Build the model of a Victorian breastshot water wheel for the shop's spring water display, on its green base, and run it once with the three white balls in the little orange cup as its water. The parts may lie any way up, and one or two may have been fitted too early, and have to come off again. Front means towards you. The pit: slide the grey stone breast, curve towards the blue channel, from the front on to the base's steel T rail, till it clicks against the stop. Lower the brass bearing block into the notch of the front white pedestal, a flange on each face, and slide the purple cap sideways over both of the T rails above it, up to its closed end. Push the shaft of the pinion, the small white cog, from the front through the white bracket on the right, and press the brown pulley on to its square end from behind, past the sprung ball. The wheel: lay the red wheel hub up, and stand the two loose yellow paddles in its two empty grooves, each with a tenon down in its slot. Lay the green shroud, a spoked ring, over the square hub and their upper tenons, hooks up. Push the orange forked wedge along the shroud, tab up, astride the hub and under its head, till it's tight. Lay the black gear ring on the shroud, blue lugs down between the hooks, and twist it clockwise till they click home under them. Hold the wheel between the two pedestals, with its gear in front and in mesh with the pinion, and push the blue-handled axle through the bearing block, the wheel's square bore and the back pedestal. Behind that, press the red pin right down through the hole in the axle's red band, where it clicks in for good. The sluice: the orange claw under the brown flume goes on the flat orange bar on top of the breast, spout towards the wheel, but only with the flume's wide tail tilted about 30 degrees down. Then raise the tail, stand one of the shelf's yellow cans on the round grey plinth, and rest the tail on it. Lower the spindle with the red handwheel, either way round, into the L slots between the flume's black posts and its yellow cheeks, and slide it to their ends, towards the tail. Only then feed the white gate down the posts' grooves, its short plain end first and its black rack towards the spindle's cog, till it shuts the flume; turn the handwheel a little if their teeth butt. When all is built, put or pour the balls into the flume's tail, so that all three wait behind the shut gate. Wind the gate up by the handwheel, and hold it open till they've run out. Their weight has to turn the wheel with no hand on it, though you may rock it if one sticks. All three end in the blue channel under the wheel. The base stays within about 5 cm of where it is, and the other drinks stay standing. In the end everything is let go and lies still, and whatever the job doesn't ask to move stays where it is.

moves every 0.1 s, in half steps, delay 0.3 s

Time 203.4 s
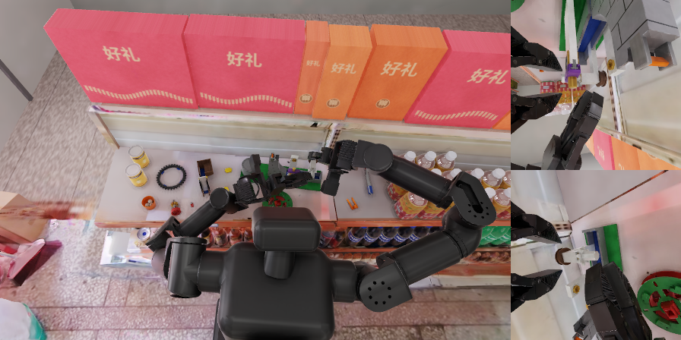C559 R563741410485583554405473515046e635677321 L555745389593522529526404490038e427754325

L457466477536538515500e445386566
L438468487530534517500e444382550
L425470493524528516500e447384531
L422466500519520514500e450394515
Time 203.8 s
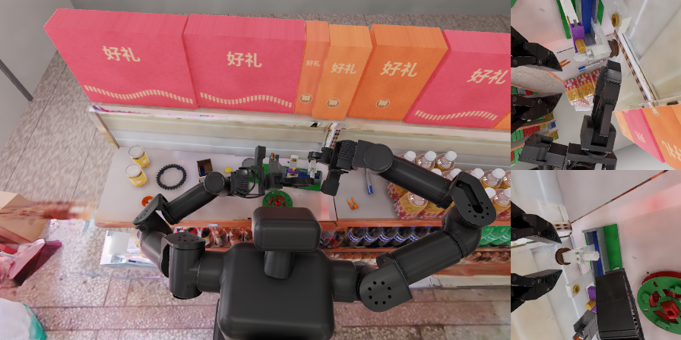C559 R563741410485583554405473515046e635677321 L553738380597523508524411461038e417738338

L425468505513514513500e459410502
L439468505510510508500e469432496
L462478507506504506500e481458496
L484490505e492482498
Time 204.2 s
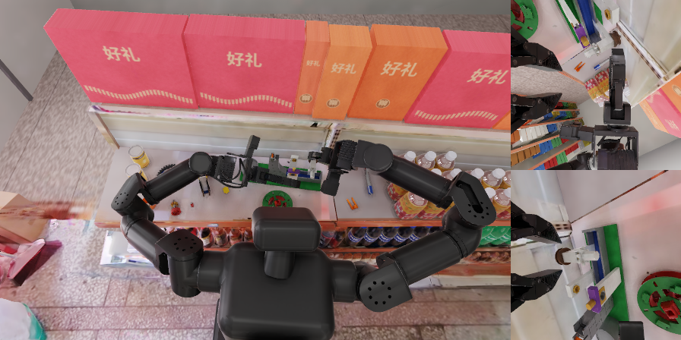C559 R563741410485583554405473515046e635677321 L539732376594532491523420445038e407718343

L497496502
hold
hold
hold
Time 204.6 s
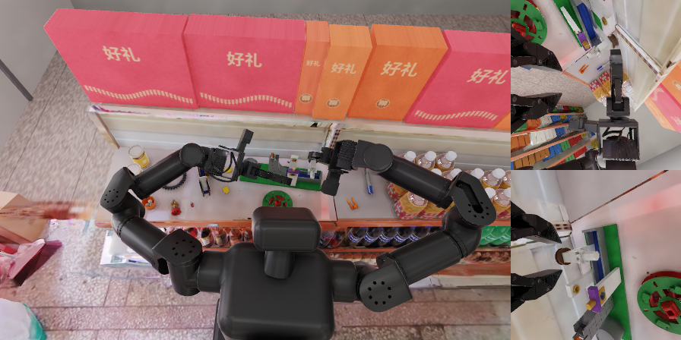C559 R563741410485583554405473515046e635677321 L532729377593536490524423441038e404710343

L499500503e500500500
L501500509503500498500e500500500
L502502518508498497500e501498502
L504506528513496499500e501496502
L502504534516496499500e502492503
L503502538521498499500e500492504
L502500544525498498500e500490504
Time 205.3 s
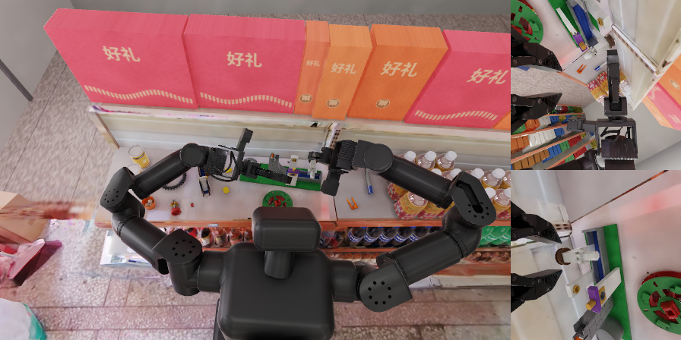C559 R563741410485583554405473515046e635677321 L533729379593535491523424439038e404709343

L504498547528498496500e500490504
L503494546531502497500e502488506
L501494542534504498500e502488506
L501488542538506497500e502486506
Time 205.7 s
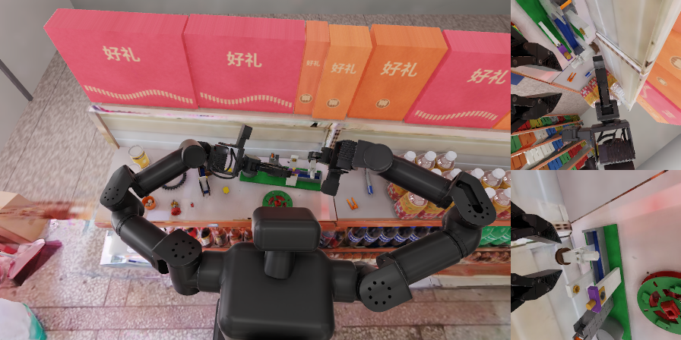C559 R563741410485583554405473515046e635677321 L533729387594534499523434428038e404708344

L500490533539510499500e502486506
L498488527540512500500e502484506
L499490517544516503500e502484506
L496494509545522504500e502482506
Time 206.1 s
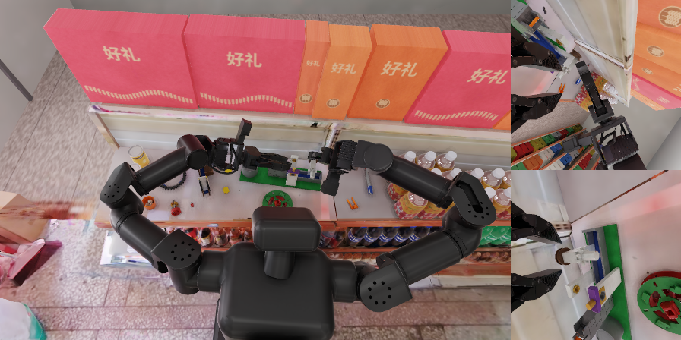C559 R563741410485583554405473515046e635677321 L533728396595531503518454413038e404705344

L493498500545526507500e503482505
L490506492547528511500e502482503
L487514482547532515500e502482503
L479528478545534519500e502480503
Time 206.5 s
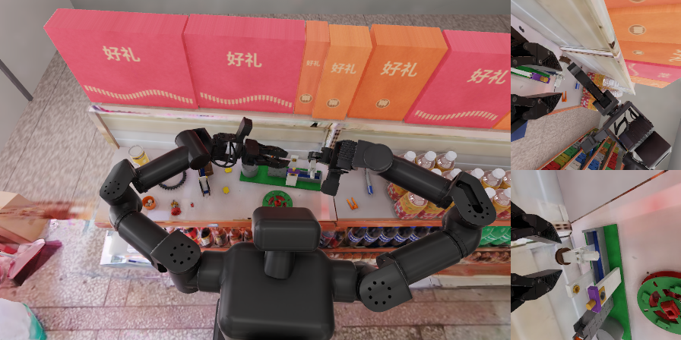C559 R563741410485583554405473515046e635677321 L532726398595533500505485401038e404702345

L472536478544536522500e502480503
L462546477541538528500e502482503
L453552478539538532500e501482502
L445556480537538533500e501482502
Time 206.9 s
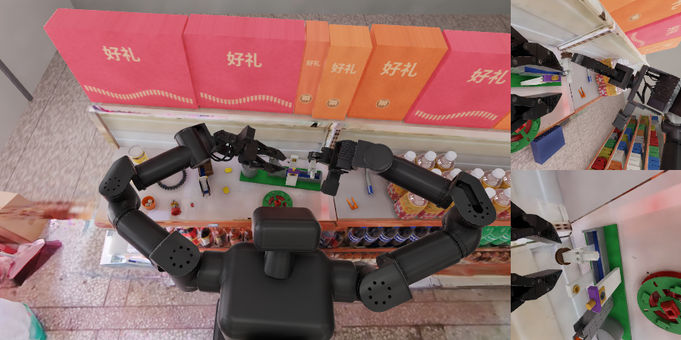C559 R563741410485583554405473515046e635677321 L528731394589545490480517404038e404698346

L437562486535538537500e501482502
L427564494533536538500e501482502
L420560501532534539500e500482500
L412556506528530541500e500484500
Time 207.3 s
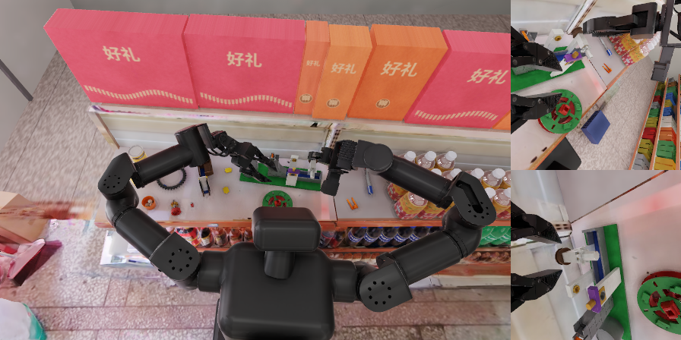C559 R563741410485583554405473515046e635677321 L517743389571569482448533422038e404695346

L410548512526528541500e500486500
L411542516523526540500e500486500
L414534521520522539500e500488500
L421524524518518536500e500488500
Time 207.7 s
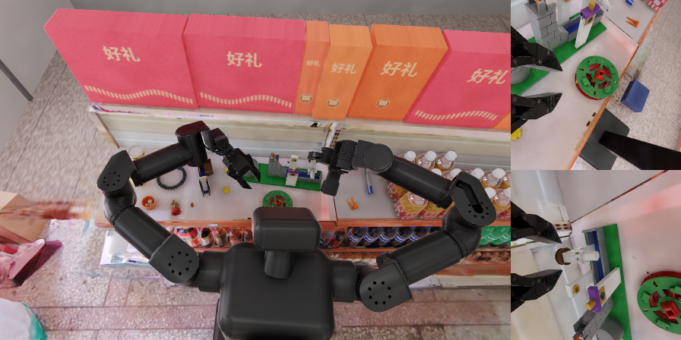C559 R563741410485583554405473515046e635677321 L499755389543589485421528445038e404692346

L430518523516516530500e500490500
L437512521513514525500e499492498
L450508518511510521500e499494498
L462504515508506516500e500494500
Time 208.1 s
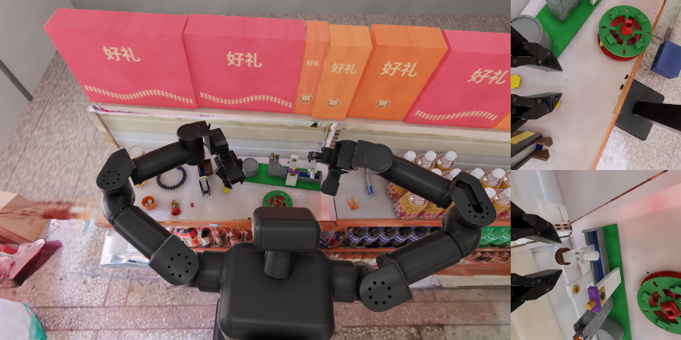C559 R563741410485583554405473515046e635677321 L482762392515599494409511461038e404689346

L479502508504504510500e500496500
L490500506e500498500
L498500504
hold
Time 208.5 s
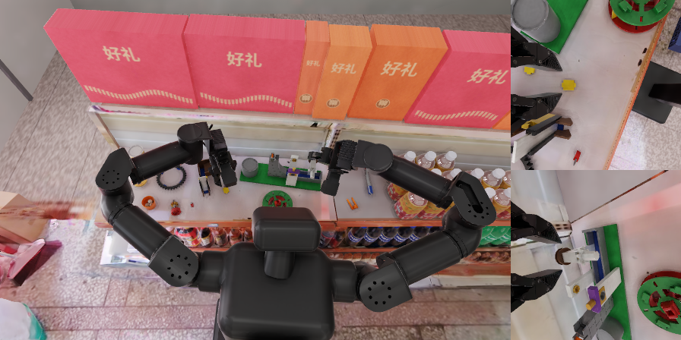C559 R563741410485583554405473515046e635677321 L472764395502600499406501467038e404688346

hold
hold
hold
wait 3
R481460481
